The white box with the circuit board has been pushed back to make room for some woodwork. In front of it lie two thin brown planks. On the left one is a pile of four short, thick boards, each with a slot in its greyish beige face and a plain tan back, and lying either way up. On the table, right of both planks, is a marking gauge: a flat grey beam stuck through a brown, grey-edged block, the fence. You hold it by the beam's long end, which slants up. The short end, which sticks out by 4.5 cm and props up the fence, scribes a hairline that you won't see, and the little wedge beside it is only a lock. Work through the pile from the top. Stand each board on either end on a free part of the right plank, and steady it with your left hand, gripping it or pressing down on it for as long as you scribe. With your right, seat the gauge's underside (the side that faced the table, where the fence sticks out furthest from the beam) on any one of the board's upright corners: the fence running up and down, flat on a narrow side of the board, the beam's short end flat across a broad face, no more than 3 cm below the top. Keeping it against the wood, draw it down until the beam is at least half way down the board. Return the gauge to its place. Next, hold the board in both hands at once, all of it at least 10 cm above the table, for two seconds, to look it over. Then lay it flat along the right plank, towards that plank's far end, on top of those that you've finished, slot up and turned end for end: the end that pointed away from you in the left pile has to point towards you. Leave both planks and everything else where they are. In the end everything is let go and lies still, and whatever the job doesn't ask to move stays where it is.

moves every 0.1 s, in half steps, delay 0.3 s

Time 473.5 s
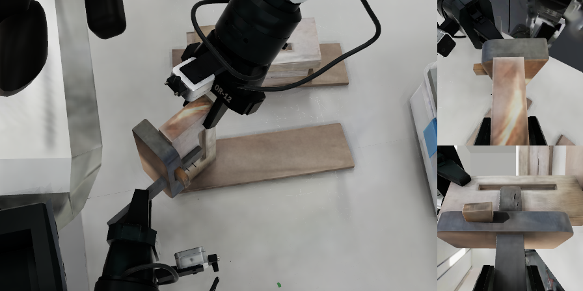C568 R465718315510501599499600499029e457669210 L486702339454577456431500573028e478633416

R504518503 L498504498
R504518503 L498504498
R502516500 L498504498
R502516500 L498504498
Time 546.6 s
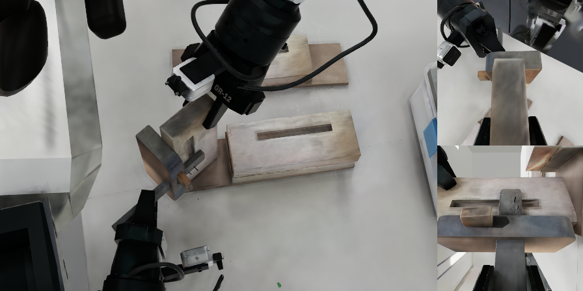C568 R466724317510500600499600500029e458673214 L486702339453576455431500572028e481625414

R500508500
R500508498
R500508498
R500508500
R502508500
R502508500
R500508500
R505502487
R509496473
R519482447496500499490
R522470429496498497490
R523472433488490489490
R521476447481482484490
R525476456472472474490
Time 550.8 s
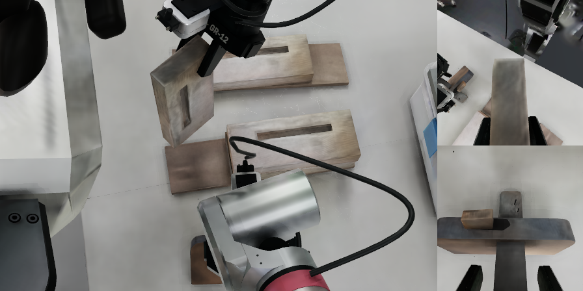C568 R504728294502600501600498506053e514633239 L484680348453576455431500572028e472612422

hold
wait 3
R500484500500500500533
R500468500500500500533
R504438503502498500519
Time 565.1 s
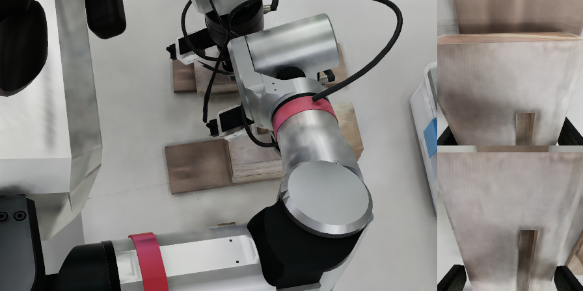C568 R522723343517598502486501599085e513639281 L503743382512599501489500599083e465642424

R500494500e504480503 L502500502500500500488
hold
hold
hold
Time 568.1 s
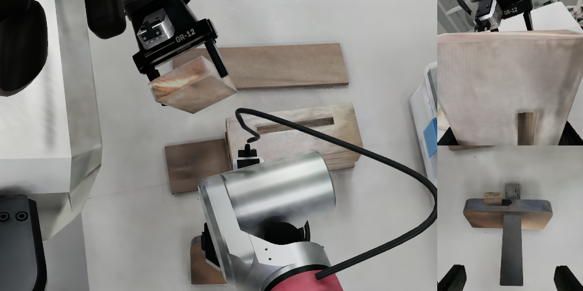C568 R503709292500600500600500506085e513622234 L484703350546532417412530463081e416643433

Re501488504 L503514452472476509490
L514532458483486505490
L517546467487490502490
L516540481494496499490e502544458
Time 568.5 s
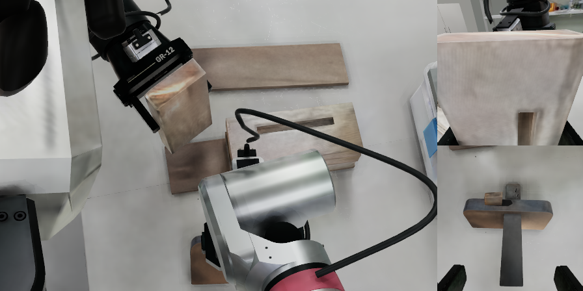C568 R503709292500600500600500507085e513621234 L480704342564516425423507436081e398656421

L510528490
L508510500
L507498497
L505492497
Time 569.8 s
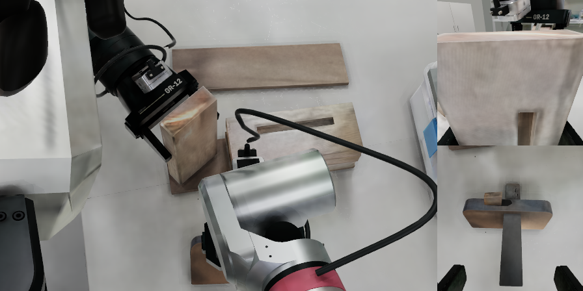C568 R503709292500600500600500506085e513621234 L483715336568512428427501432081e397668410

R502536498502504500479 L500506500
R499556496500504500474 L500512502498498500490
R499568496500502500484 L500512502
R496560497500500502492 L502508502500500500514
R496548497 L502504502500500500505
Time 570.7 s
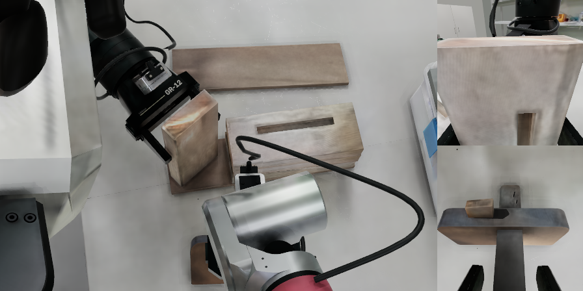C568 R504725292500600500600500504043e513630237 L483716336568510428427501431084e397669409

R500500498500500500485
R500500498500500500485
hold
hold
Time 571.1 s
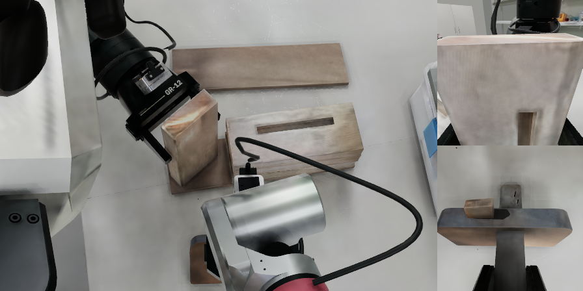C568 R504725292500600500600500504029e513632236 L483716336568511428427501431084e397669409

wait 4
R500484500 L498484500
R500468500 L498470498
R501442504502500500490 L496440499
R497426504504502503490 L498418502
R487434504516514511490 L498404502
R475448501525524519490 L496402501
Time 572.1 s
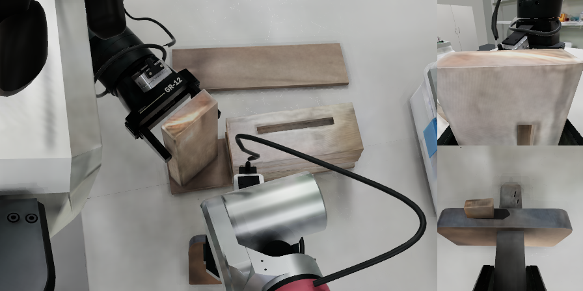C568 R503721291500600500600500503029e513629234 L484712336568511428427501431084e397667411

R462464497531534528490 L496412499
R454472497536538534490 L496422499502504500500
R451476492538542536490 L500450500508514502500
R450474494539542538490e423488422 L504474501512524500500
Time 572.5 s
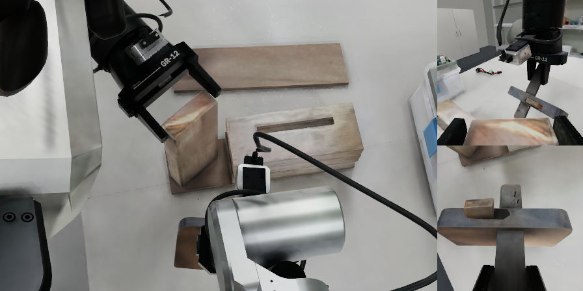C568 R499709291489598514599512492029e507621224 L484693336569511428428501431084e395658418

R452476495537542538490 L509488504523540498500
R456478496537544538490 L509494504529552497500
R459482500537544538490 L513496509535560497500
R465488501535544537490 L515496515538564495500
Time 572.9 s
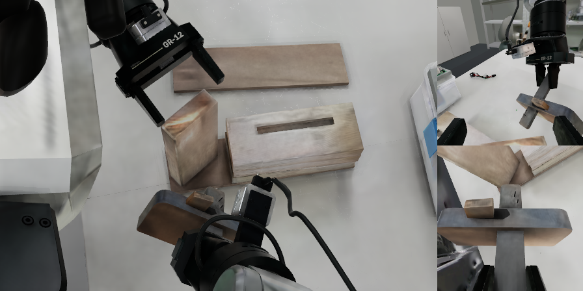C568 R488703291473584546586543473029e494618208 L484684337559517421419504441084e405648428

R470492506535544537490 L519494520540570494500
R473494511537546540490 L524494525544574494500e617428484
R475498513539548542490 L527500530548580493479e611460473
R474498517540548545490 L531506530549578491479e609488462
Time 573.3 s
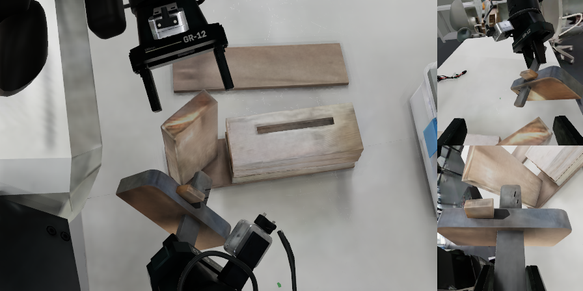C568 R480699292471559575562571467029e483618201 L485684337525534409403512478084e435630437

R474500517540544545490 L532512525540568492488
R476498520539542540490 L522520521535564497500
R477498522534538535490 L519520516531554498500
R477498524533534531490 L518516514525546499500
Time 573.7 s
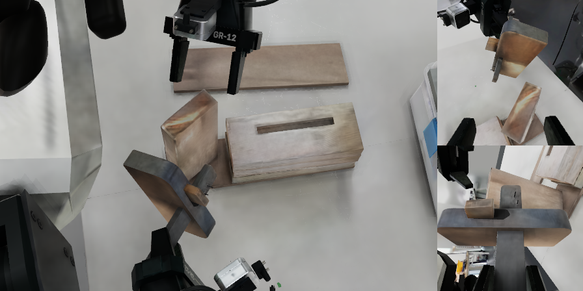C568 R475698295486528595529593476029e475629197 L488685343479561423407512535066e457623432

R472498537522522521490 L510512510516532499500
R465500552512512512490 L507508505510520500500
R472496550507506505490e461544511 L501506504506510501500
R478494539e470532508
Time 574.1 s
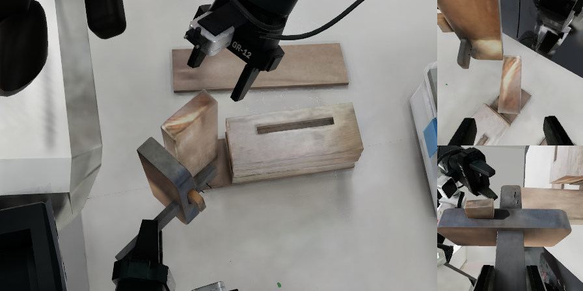C568 R470698300508504600502600496029e465644197 L492689346456574450427503568065e474625421

R492496521 Le502486498
R497496507 Le502486498
R499498504 L501500504
hold
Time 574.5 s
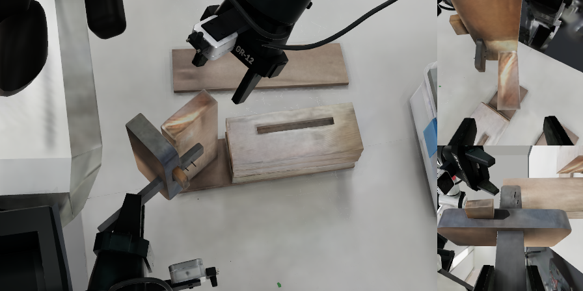C568 R465698308512501599498600499029e459652199 L492690346453576455431500573065e477625418

hold
hold
hold
hold
hold
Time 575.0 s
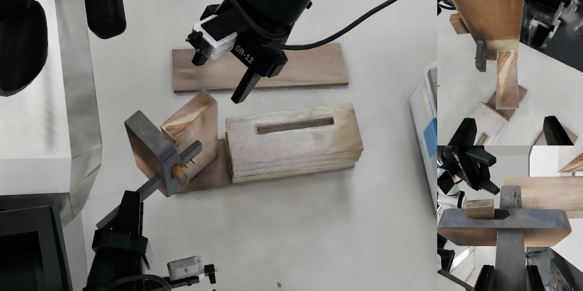C568 R464698308512501599498600500029e458653199 L492690347453576455431500573065e477624418

hold
L495510493500500498479
L489522486500500498479
L474540475502500500488
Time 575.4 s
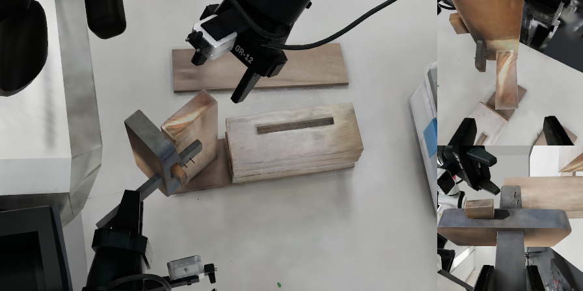C568 R464697309512500599498600500029e458653199 L492690347453576455431500573065e477624418

L467552469
L468544473
L475534481
L486518489500500502468
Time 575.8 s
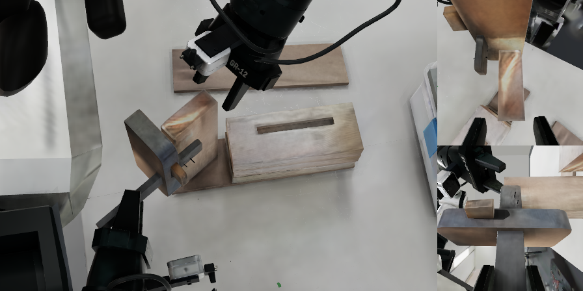C568 R464697309512500599498600500029e458653199 L490696343455577456431501572045e478626417

L493506497500500502468
L496502497500500500480
L496502497500500500485
L496502497500500500485
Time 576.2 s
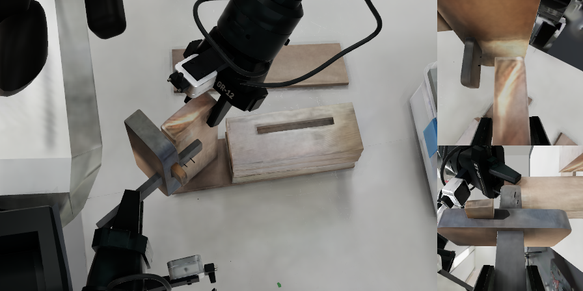C568 R464697309512500599498600500029e458653199 L487701340454577456431500572030e479629416

L496502497500500500485
R500498512498498500490 L498502498
R499498524 L498502500
R503496529498496500490 L496502499
R503498529 L496504497
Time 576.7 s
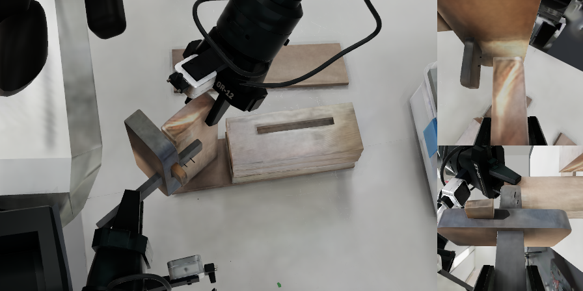C568 R464697309511501599498600499029e458653200 L487701340454577456431500572028e479629416

R504498521 L498504498
R506498513 L498504500
R505498507 L498504498
R501498504 L498504498
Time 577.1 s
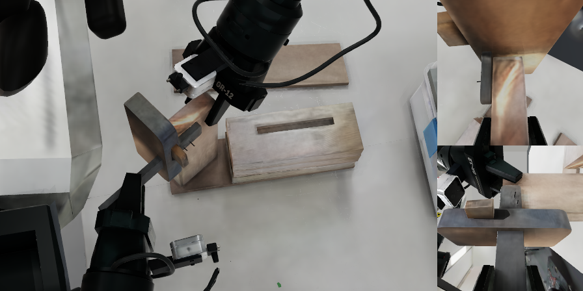C568 R465697314509502600499600498029e459656201 L487701340454577456431500572028e479629416

L498504498
L496504497
L496504497
L498504498
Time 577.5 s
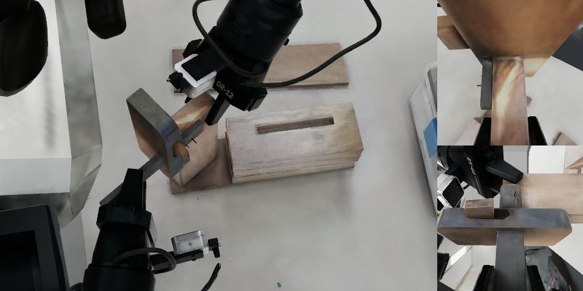C568 R465697316509502600499600498029e459657202 L487701341454577456431500572028e479629416

L499504496
L497504495
R502508502 L496504497
R502518502 L498504498
R502526500 L499504496
R502534498 L497504495
R502538498 L497504495
R500530498 L498504498
R500528498 L498504498
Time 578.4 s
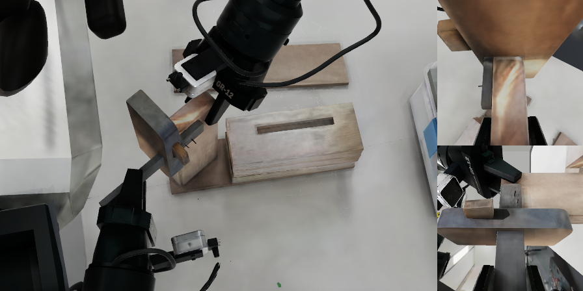C568 R465699316509501600500600499029e459659203 L487701341454577456431500572028e479629416

R500534500 L498504498
R504528503 L498504498
R506528503 L496504497
R504534501 L496504497
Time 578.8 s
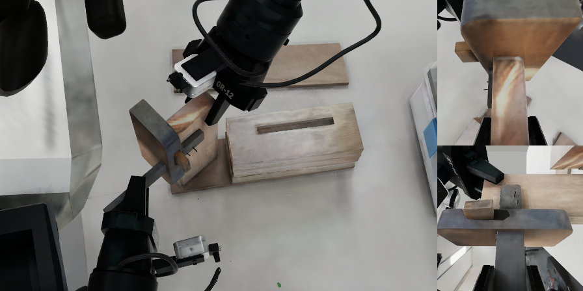C568 R465705316509502600500600498029e459662205 L487701340454577456431500572028e479629416

R507550503e499524518 L498504498
R505540505 L498504498
R504532501 L498504498
R502524498 L499504496
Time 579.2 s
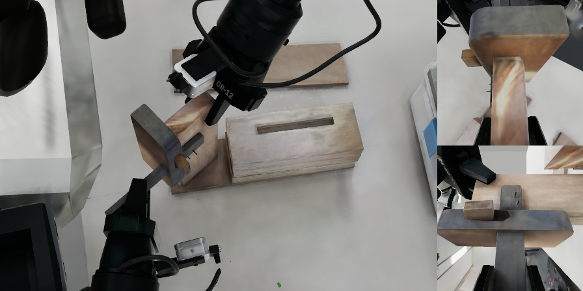C568 R465709316509501600500600499029e459664207 L487701340454577456431500572028e479629416

R502520498 L499504496
R504520501 L498504498
R504522501 L498504498
R504524501 L498504498
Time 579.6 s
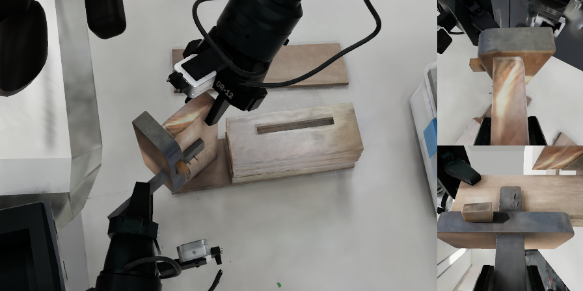C568 R466714317509501600500600499029e459667209 L487701341454577456431500572028e479629416

R502524498 L498504498
R502522498 L496504497
R504518501 L496504497
R506514503 L498504498
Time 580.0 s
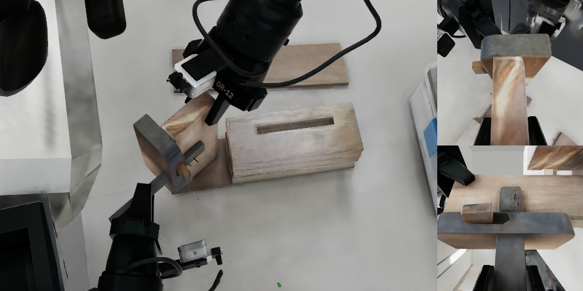C568 R466717317509501600500600499029e459669211 L487702341454577456431500572028e479629416

R506516501 L498504498
R504518501 L498504498
R504518499 L498504498
R502516498 L496504497
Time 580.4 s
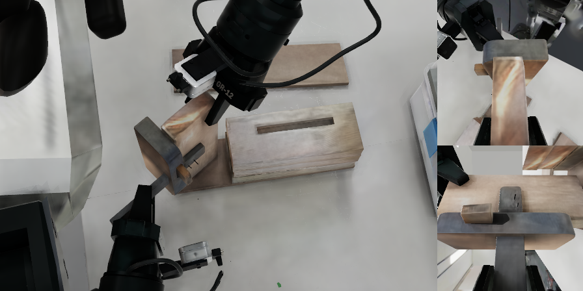C568 R466719317509500600500600500029e459670212 L487702340454577456431500572028e479629416

R502514498 L496504497
R502512498 L498504498
R502514498 L498504498
R502514498 L498504498
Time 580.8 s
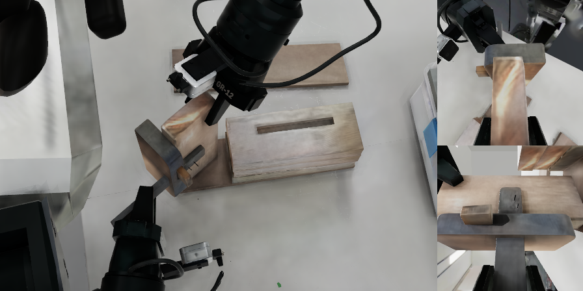C568 R466720318509501600500600499029e459671213 L487702340454577456431500572028e479629416

R502514498 L498504498
R502514498 L496504497
R504514499 L496504497
R504514499 L498504498
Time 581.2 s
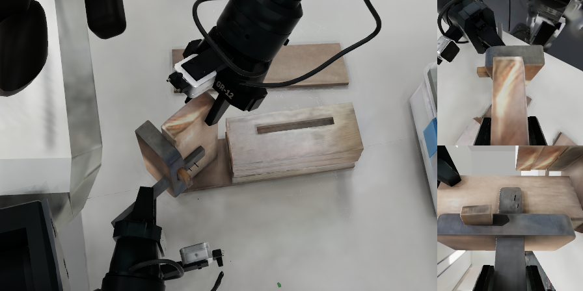C568 R466722318509501600500600499029e459672213 L487702340454577456431500572028e479629416

R504514499 L498504498
R504514499 L498504498
R502514498 L498504498
R502512498 L498504498
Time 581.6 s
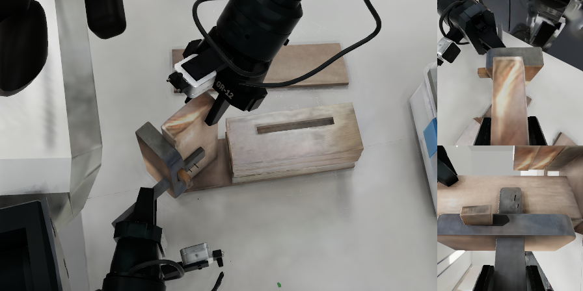C568 R466723318509501600500600499029e459672214 L487702340454577456431500572028e479629416

R502508498 L498504498
R502508498 L498504498
R504508499 L498504498
R504508499 L498504498
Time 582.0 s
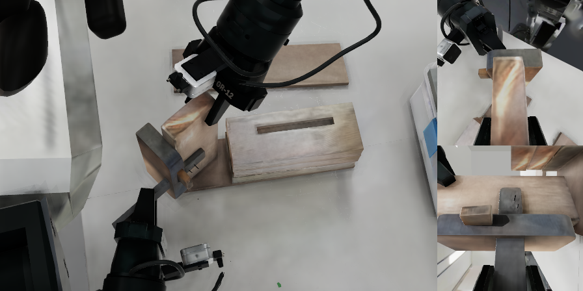C568 R466723318509501600500600499029e460672214 L487702340454577456431500572028e479629416

R504508499 L498504498
R504508499 L498504498
R502508498 L496504497
R502508498 L496504497
R502508498 L498504498
R502508498 L498504498
R504508499 L498504498
R507502485 L498504498
R512496472 L498504498
R521482447496500501490 L498504498
R522470429496498499490 L498504498
R524472431489490492490 L498504498
R523476445483482484490 L498504498
R527476456474472475490 L498504498
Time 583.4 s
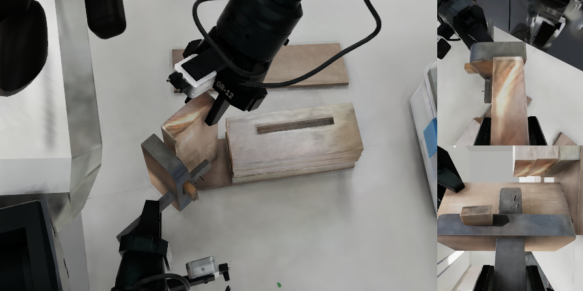C568 R469721311509503600500600497029e462667210 L487702340454577456431500572028e479629416

R526478458465466469490 L498504498
R530474459464462466490 L498486498
R531474457464460464490 L498468498
R534478460463460462490 L498426500
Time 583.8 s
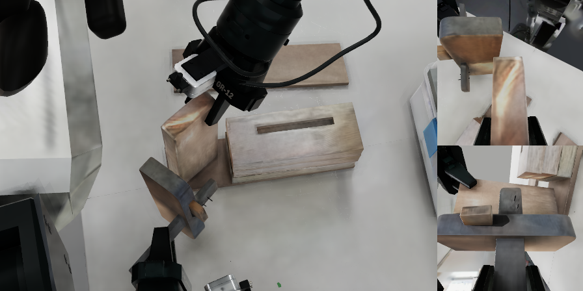C568 R474716300494518598515597483029e471651203 L487702340454577456431500572028e479629416

R534480464462462464490 L500394502
R538484475465462463490 L499388524
R538492481465462463490 L496396544
R540500492465462463490 L496426542
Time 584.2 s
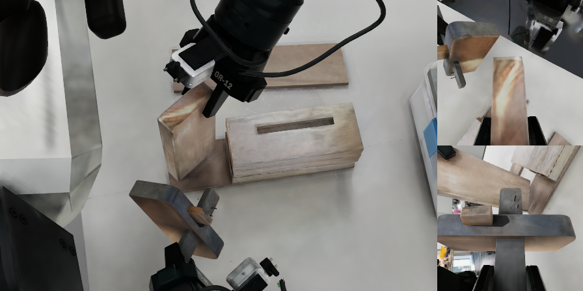C568 R479711291475547585546583468029e483631201 L486692341454577456430499572028e477624418

R543506500465462463490 L497452528
R543510510465460463490e549494542 L495478513
R540512514465460463490e550510548 L499490504
R543514519465460461490 L498496500
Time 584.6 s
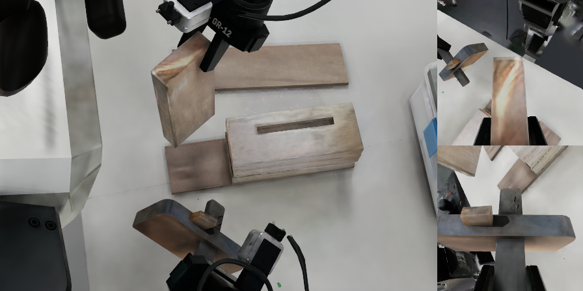C568 R487711288470575560574557465029e492619207 L485674348454577456430500572028e472614423

R543512521466460463490 L498496500
R541514518466462465490 Le501482496
R540514516466462467490 Le503478494
R530522512472470474490e536534568
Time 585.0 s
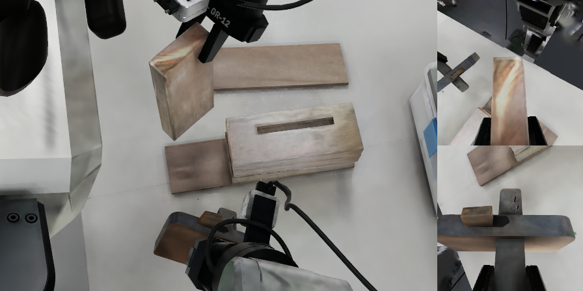C568 R495714290481594528594526479029e504620219 L485673349454577456430500572028e471613424

R524530511479478480490e522544553
R511542506490490490490
R506548503496498497490
R499546496
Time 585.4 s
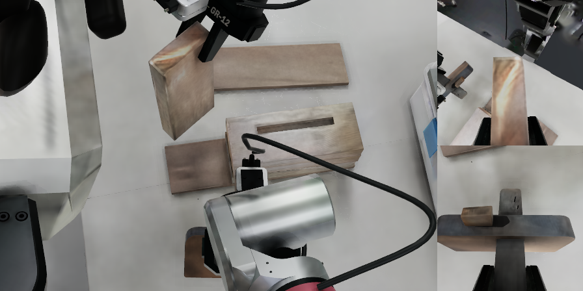C568 R503718292498600503600501502029e513624234 L485672349454577456431500572028e471611423

R498538498e494540499
R500522498500502500525e493528495 Le503486496
R498508498500502500525 Le503486496
R498504498500500500518
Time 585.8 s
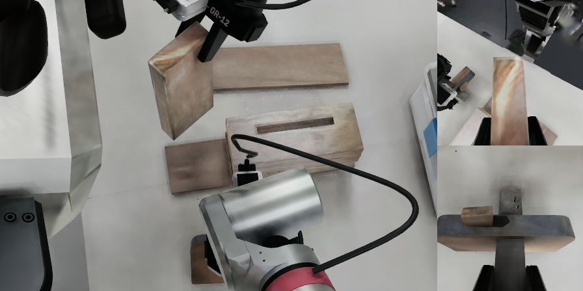C568 R504726293502600500600498505029e514631239 L485672349454577456431500572028e471610423

R499502496
R499502496
R501502496
R501502496
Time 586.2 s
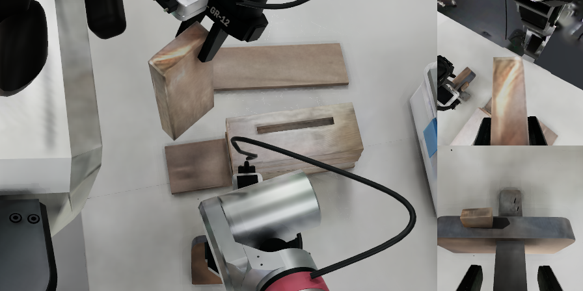C568 R504728294502600501600498505053e514634238 L485672349454577456431500572028e471609423

hold
hold
hold
hold
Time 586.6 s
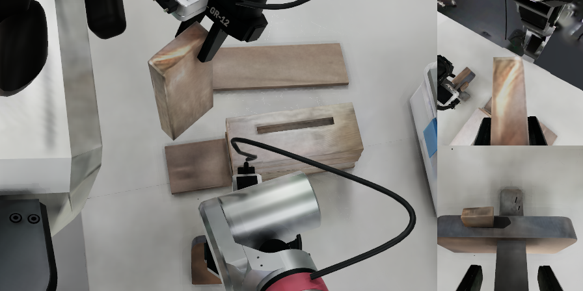C568 R504728293502600501600498505053e514634238 L485672349454577456431500572028e471609423

R500490500500500500533
R500480500500500500533
R502454502500500500519
R502436502
R505432505500494498500
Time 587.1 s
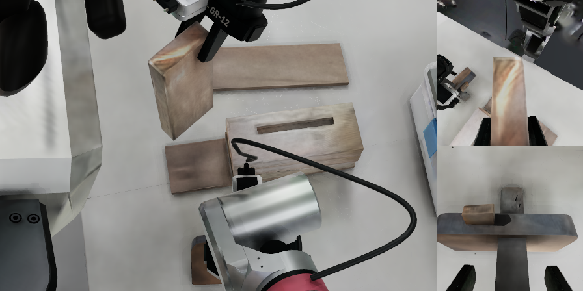C568 R504727293501600500600499505075e514632238 L485672349454577456431500572028e471609423

R505434505500488498500
R507448507500478498500 L504502501499494506490e503492496
R506464509500470498500 L506504503500488510490e500494498
R506474509500458500500e500488500 L515512509500476520490
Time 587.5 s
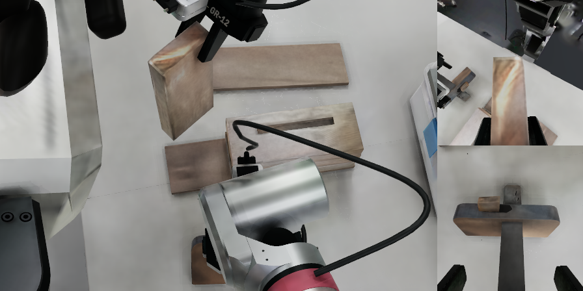C568 R504715293501600500600499507085e514626236 L485672349454577456431500572028e471609423

R510476510502448500500 L519514508499464528490
R514474513502438500500 L522524512499454538490
R513472515500432498500 L526524515497448544490
R515470517500428498500 L527528518497446546490
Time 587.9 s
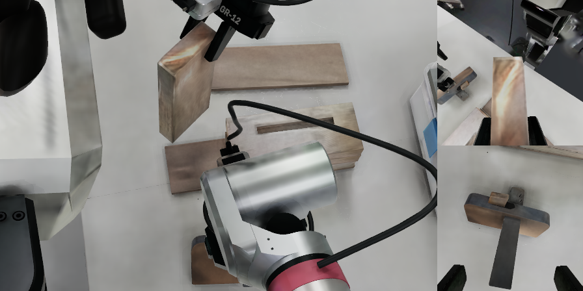C568 R505708294501600500594499535085e514621236 L487673349452571449422493563028e471609423

R513470517500426498500 L526528515497446544490
R511470527503426494500 L526528515497446544490
R508472534504426491500 L526526515497446546490
R503474547505426485500 L525528517497446546490
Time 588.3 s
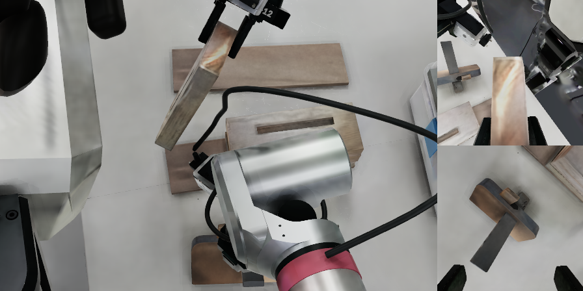C568 R507703297501600501563499577085e514617237 L493677352455555430411468531028e469615425

R501474555508426479500 L525528517497446544490
R496474562512428478500 L527528518497446544490
R493476568513428476500 L527526518497446546490
R493476570513428474500 L525528517497446546490
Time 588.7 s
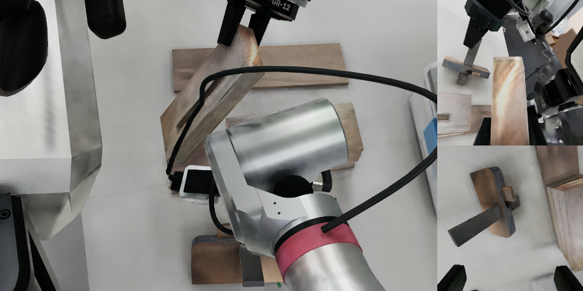C568 R509697305508599506512493599085e515614241 L499682354471541413420440498028e466620428

R493476570513428474500e506508520 L523528517497446546490
R491478566513430476500e504510513 L521526516495448546490
R490478563512434478500 L523526517496448544490
R493480556510442480500 L520524514497454538490
